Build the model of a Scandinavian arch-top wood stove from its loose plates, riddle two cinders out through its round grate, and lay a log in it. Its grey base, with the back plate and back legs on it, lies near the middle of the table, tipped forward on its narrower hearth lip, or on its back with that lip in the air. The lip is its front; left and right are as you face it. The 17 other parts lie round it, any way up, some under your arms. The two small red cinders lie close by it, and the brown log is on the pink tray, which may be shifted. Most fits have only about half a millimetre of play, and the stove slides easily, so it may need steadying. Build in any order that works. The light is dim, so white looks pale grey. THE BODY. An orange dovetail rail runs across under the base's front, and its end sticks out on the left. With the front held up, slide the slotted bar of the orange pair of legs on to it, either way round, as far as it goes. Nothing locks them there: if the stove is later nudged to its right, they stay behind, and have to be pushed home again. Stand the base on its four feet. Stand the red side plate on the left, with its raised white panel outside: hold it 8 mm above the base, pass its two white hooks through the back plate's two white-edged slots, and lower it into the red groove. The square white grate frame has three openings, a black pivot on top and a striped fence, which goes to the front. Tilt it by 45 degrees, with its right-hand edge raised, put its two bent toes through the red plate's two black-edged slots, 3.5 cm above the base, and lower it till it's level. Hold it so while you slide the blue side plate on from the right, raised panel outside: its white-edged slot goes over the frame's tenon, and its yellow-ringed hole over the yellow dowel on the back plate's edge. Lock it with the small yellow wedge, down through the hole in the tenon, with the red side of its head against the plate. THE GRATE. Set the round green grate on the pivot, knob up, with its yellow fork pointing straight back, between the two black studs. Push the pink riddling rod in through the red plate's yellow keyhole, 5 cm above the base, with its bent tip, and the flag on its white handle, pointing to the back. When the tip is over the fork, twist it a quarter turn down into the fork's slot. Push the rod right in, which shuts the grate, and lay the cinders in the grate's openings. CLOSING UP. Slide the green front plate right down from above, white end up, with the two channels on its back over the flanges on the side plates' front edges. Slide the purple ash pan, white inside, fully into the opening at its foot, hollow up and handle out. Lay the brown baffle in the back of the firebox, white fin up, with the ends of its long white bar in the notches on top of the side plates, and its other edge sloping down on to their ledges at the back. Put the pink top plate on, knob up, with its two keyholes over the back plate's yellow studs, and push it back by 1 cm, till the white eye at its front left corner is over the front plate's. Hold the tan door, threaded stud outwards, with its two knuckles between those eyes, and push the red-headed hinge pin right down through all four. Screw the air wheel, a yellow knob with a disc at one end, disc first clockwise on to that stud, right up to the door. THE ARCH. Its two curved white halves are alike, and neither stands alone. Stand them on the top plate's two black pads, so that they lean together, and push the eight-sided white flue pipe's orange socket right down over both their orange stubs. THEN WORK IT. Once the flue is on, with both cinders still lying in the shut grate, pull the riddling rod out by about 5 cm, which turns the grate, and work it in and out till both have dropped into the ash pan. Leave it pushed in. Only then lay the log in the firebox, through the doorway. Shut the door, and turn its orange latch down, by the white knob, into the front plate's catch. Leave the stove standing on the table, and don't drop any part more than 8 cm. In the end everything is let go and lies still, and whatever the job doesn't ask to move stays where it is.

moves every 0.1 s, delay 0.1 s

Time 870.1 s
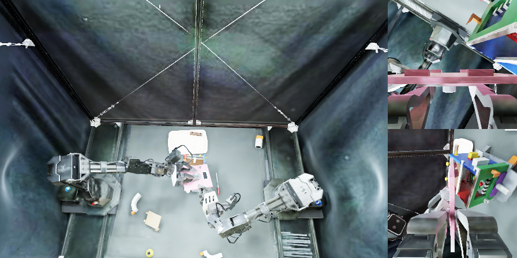C564 R514757311471548583493413549005 L512766323596529495490549587043

L502498495
L503498495500501500460
L503497495500501500460
L502498496500501500471
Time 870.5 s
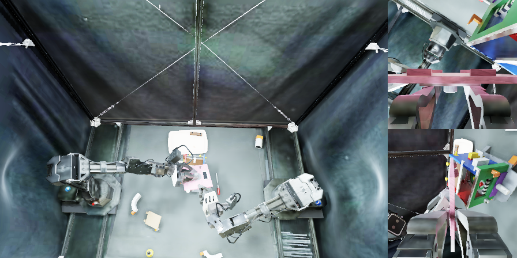C564 R514757311471548583493413549005 L513765322595529495489549586018

L501499499501500500483
L501499498500500500483
L501499498500500500483
L501499498
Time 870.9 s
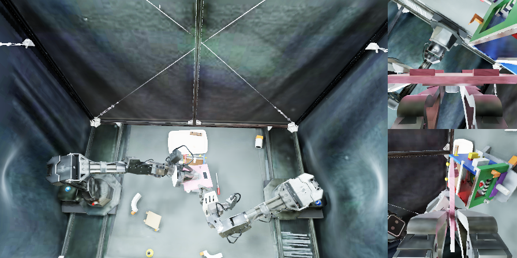C564 R514757311471548583493413549005 L513765322595530495489549586018

L501499498
L501499499
L501500501
hold
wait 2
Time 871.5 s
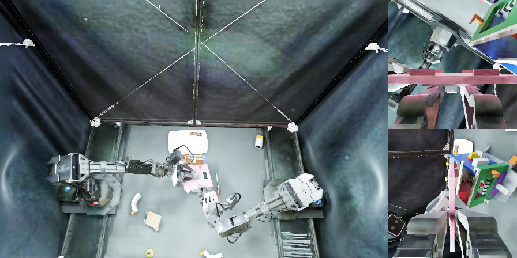C564 R514757311471548583493413549005 L513765322595530495489549586018

L501498501
hold
hold
hold
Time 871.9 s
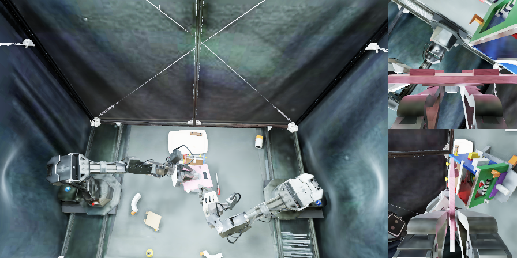C564 R514757311471548583493413549005 L513765322595530495489549586018

hold
L501498500
L501498500
L501498500
L501498500
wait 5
R501501500500500500517
R500500500500500500517
R500500500500500500513
hold
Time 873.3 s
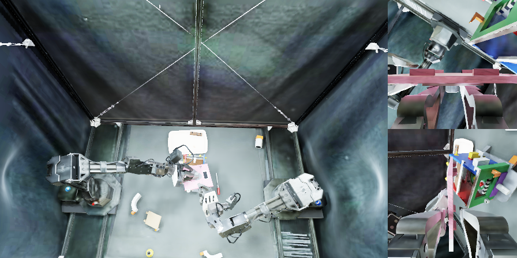C564 R514757311471548583493413549020 L513765322595530495489550586018

hold
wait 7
R503498495
R504495490
R507490482
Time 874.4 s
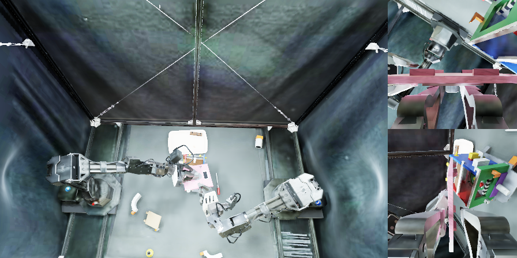C564 R515757310472548583493413548021 L513765322595530495489549586018

R508485476
R509470477500499500507
R508456480499499500507
R513461492494501505500
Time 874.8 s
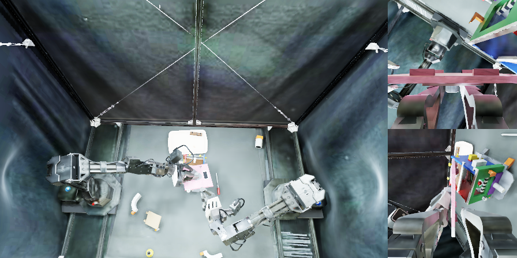C564 R517750304472548583492413548026 L513765322595530495489549586018

R518473502489503510500
R515486504484504514500
R511496504482504516500
R508502504480505516500
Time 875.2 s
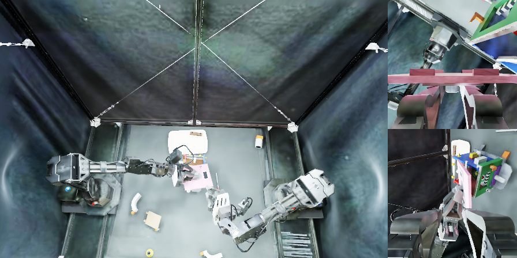C564 R522741303467555576506420560027 L513765322595530495489549586018

R508503505480505516500
R508504506480505516500
R508505505480505516500
R508506505480505516500
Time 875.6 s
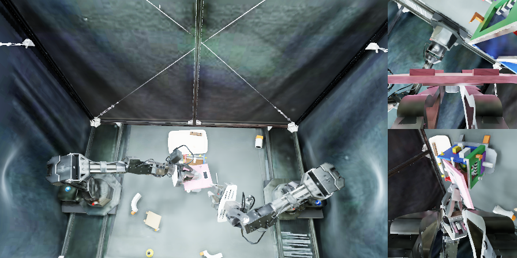C564 R525741305458565564526441577027 L513765322595530495489549586018

R509506504480505516500
R509507505480504516500
R509507505480504516500
R509508505480505516500
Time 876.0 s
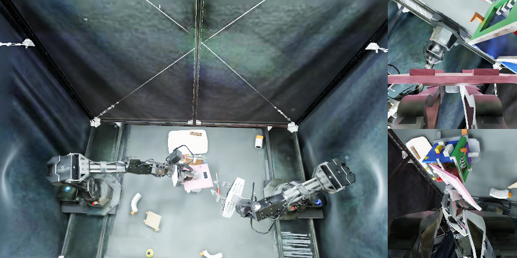C564 R529743307445568548542473587027 L513765322595530495489549586018

R509508505479505516500
R509509505479505516508
R509509506479505516508
R508510504480505515505
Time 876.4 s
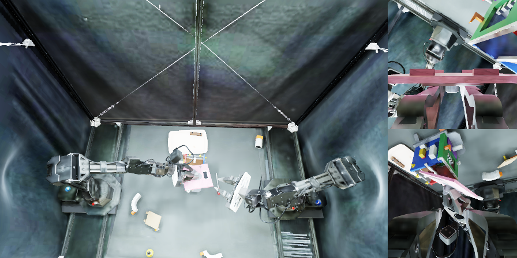C564 R532744308434566536549501587033 L513765322595530495489549586018

R507511505479505515500
R506512504479505515500
R505512505479505516500
R504512504479505516500
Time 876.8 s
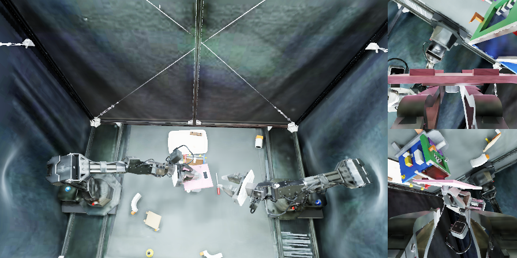C564 R535746310421557524551537578035 L513765322595530495489549586018

R503512504479504516500
R503513505479504515500
R503514505478505515500
R501514505478505516500
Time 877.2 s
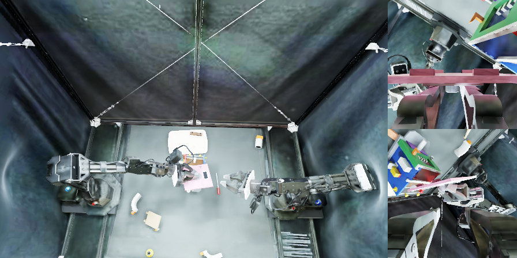C564 R537748311411543517543566562035 L513765322595530495489549586018

R501515505479504516500
R499513502488502509500
R499512500496500502500
R498511497
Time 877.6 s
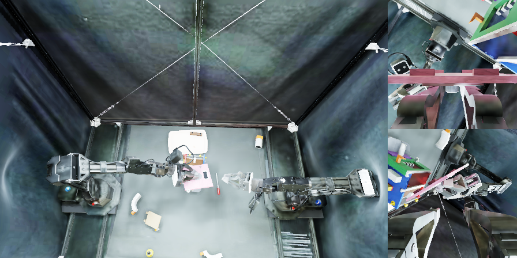C564 R537749313406531515534581547035 L513765322595530495489549586018

R497510497499499497500
R497509497498499497500
R497509497497499497500
R497509498496500498500
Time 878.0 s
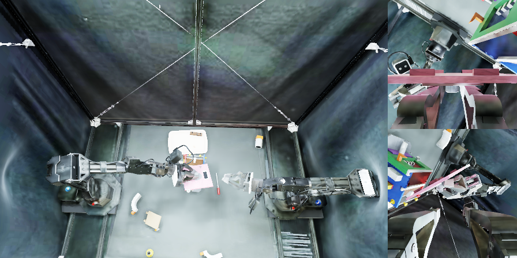C564 R537749313406531514534580549035 L513765322595530495489549586018

R497508499497500498500
R497508499497500498500
R497508499497500498500
R497509499497500497500
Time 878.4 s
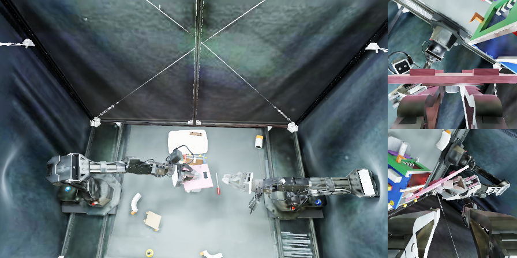C564 R537749312406531514533581549035 L513765322595530495489549586018

R497509499497501497500
R497508500497501498500
R497509500497501498500
R496508498497500498500
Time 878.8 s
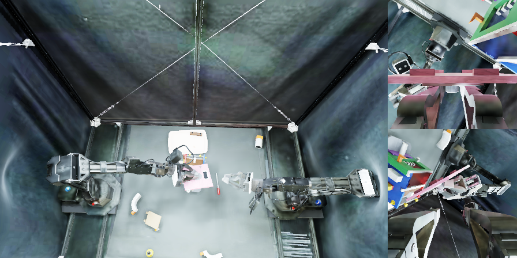C564 R537749313406531514534581549035 L513765322595530495489549586018

R497509498497500498500
R498512501488502500500
R499516503479504502500
R499519506474506503500 L500501504504501500490
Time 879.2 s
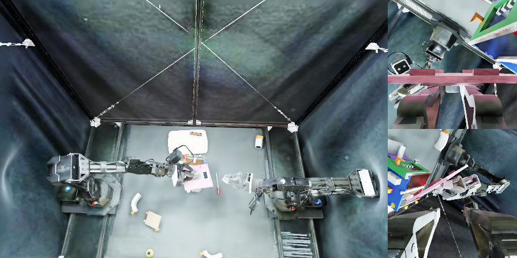C564 R537750313405530513532586539035 L513765322595530495489549586018

R499520508473506503500 L499504508508503500490
R498522507473506503500 L498505513513505500490
R496522507471507503500 L497509518516506501490
R495523506469508503500 L495512524520507502490
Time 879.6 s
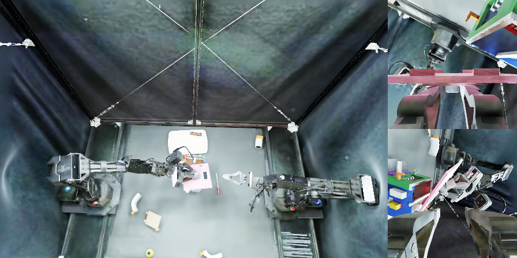C564 R538752314405528510530594515035 L513765323595530493495539592018

R495524507467508503500 L495512527523508502490
R494524509467508503500 L496511525521507502490
R493524510468507502500 L498507522518506501490
R493525509469506502500 L499504519514505500490
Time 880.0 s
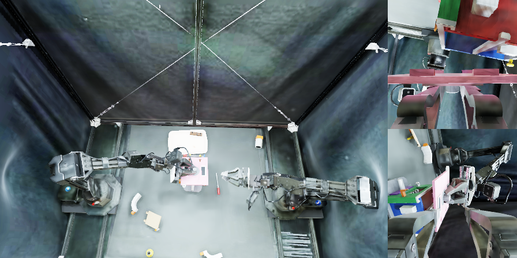C564 R536757316404525508523594475035 L511770331593535491505512599018

R493524508470506502500 L500502517512504500490
R493524507470506502500 L501500515509502500490
R492524507470506502500 L502499512507501500490
R493524508470506502500 L502498509503500499490
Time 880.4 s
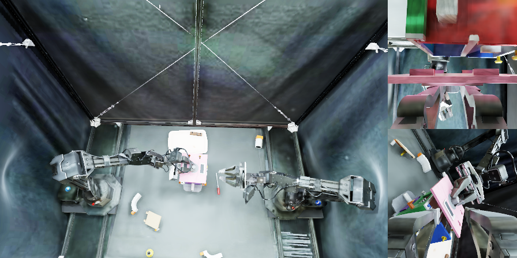C564 R533762317403523506516582445035 L510771334592537491510500599018

R493523508469506502500 L502497508
R494523508469506502500 L502497508
R494523508470506502500 L502498508
R495522508470506502500 L502497508
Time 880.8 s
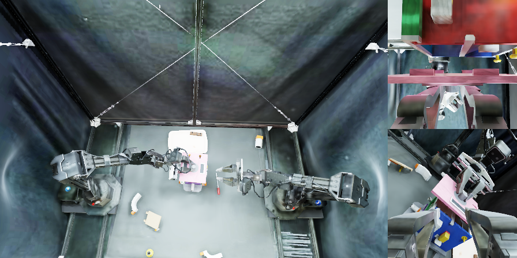C564 R531766319402521504509560420035 L510771334592537490511499599018

R496522507470506502500 L502497507
R496522508470507502492 L502498507
R496522507470507502492 L502498507
R497521507470507503495 L502498507
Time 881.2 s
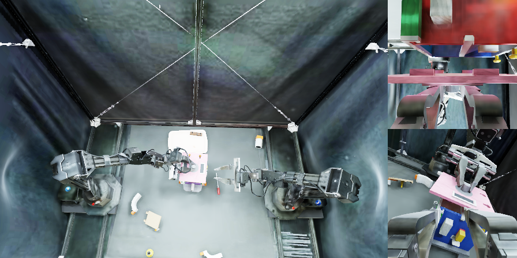C564 R529770321402518504503535406031 L510771334593537490511499599018

R498521506470506503500 L502498507
R497525508476505502500 L502498507
R497531509482504501500 L502496506
R497537508489503500500 L502497504
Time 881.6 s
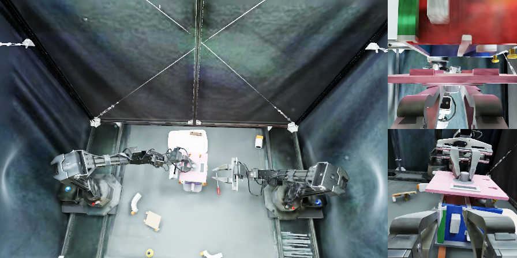C564 R527775323401515504497506400028 L510771335593536491510499599018

R498540507493503500500 L501499502
R499534505496502500500
R501527504497502499500
R501517504497502499500
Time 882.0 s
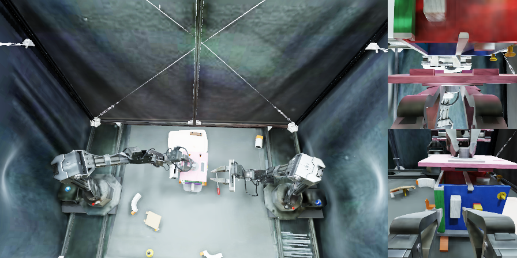C564 R526787324401515503497500400028 L511770336593536491510499600018

R501510504498502499500
R501506504498502500500
R501505504498502500500
R501505504498502500500
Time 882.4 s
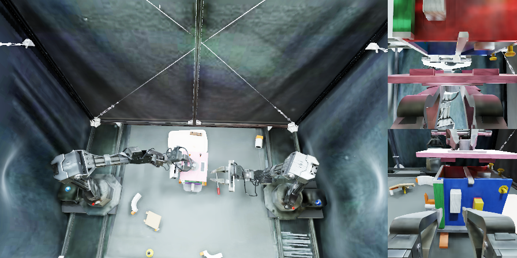C564 R526788324401515503497500400028 L511770336593536491510499600018

R501505504498502499500
R502505504498502499500
R501505504498502499500
R502504503498502499500
R502504503498502499500
R502504503
R501503503
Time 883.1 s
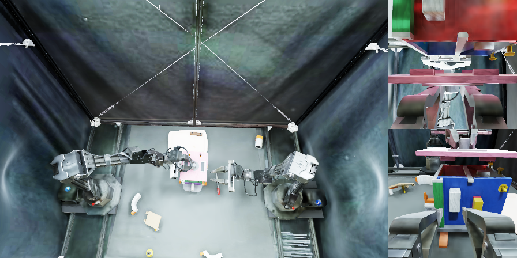C564 R526788324401516504496500400028 L511770336593536492509499600018

R501503503
R501503503
R501503502
R501504502
R501503502
R501503502
R501503502
R501503502
R501503502
R501503502 L500502501
R501503502 L500503501501500501490
R501503502 L498509500500499503490
R501503502 L498510498
R501504501 L498509497
R501502500 L498510496
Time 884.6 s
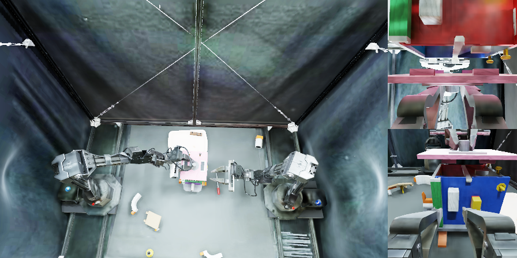C564 R526789325401516505495500400028 L511771337593537493508499600018

R501502501 L497512495
R501502501 L497513495
R501502500 L497512494
L497510494
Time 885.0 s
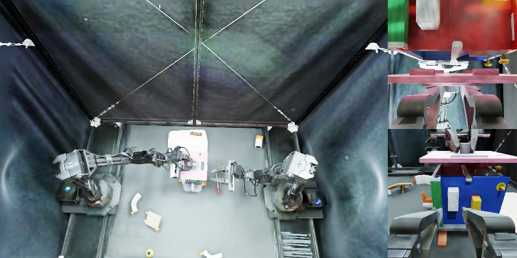C564 R526789325401516505495499400028 L511773337593537494507498600018

L497509494
L498505496
L499503498
L500502499
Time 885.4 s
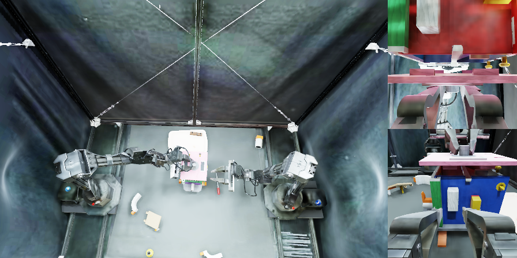C564 R526789325401516505495499400028 L511773337592537494508498600018

L500502498
hold
hold
L499506499
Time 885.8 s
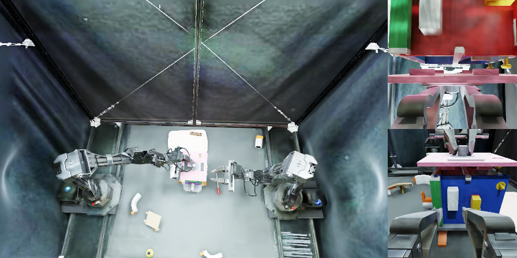C564 R526789325401516505495499400028 L511774337592538493509498600018

L497510498
L497509498
L496511497
L496512497
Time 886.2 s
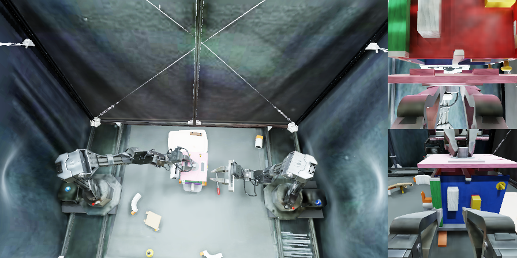C564 R526789325401516505495499400028 L511775337593537493508498600018

L496513498
L496513498
L496513497
L496515498
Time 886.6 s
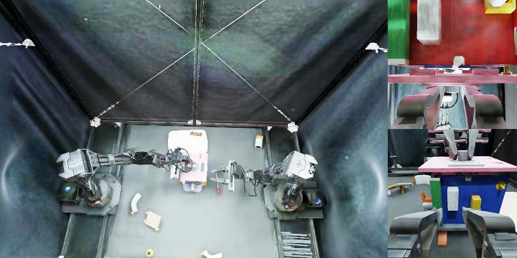C564 R526789325401516505495499400028 L511776337593536493508498600018

L496515497498500503490
L496515498498499503490
L497511498498500503490
L498509498498500502490
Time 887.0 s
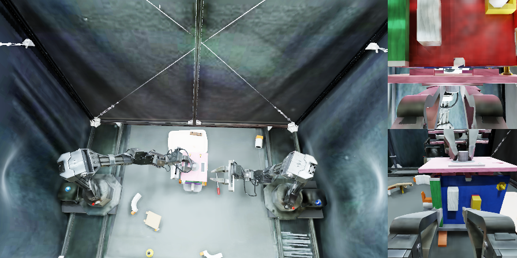C564 R526789325401516505495499400028 L511776337593536493509497600018

L498509499
L498509499
L498509498
L498508499
L498509498
L498509498
L498509498
L498509498
L498509499
L498508499
L498508498
L498508498
L498508499
L498508498
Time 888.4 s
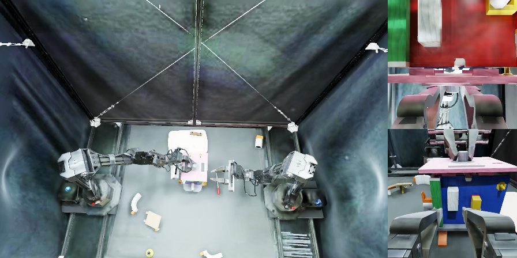C564 R526789325401516505495499400028 L511776337593535493508498600018

R493501499 L498506499
R488502499 L498503500
R486502498 L498503499
R485500498 L499501499499501502490
R486500498 L499500500
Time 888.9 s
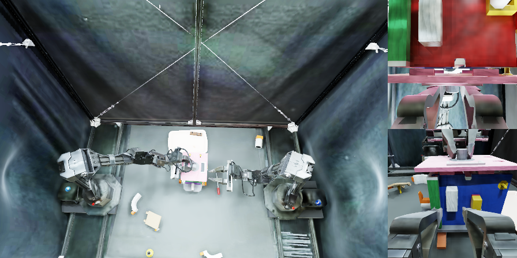C564 R524790325402517506494498400028 L511776337593536492509498600018

R489499499
R490500498 L499500499500501502490
R489500498 L499498499
R490499498 L499497500
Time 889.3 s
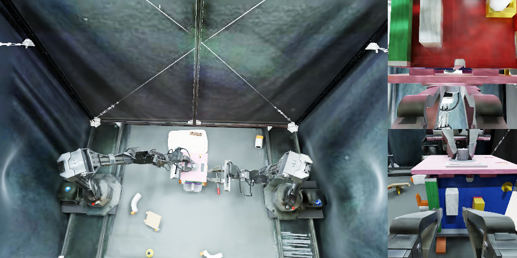C564 R521791326402517506493498400028 L511777337592539491510500600018

R492499498 L500496500
R494498498 L500496500
R496498499500500501500 L500497500
R497498501 L500498500501501500490
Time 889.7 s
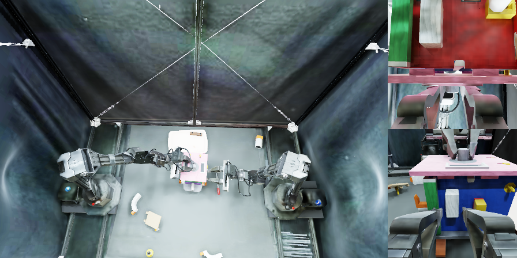C564 R520791326402517507493498400028 L511777337592539491510500600018

R497497500
R497497500 L500498499
R497497500
R497498500
